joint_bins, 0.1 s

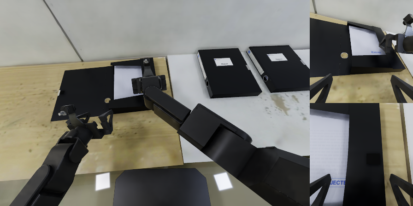R joints -30 -7 51 -66 -19 -42 51, 625 57 53, 62 8 -78, 13 -99 0, 99. L joints -22 -29 -12 118 40 16 -17, 439 236 119, 89 -20 -40, -8 -95 30, 99. Torso joints 60. Base. Camera 216 29 575, 50 0 -86, -2 -100 -1

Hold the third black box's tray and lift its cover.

128 127 127 134 126 130 123 255 128 129 128 126 130 125 133 254 128 128 128 128
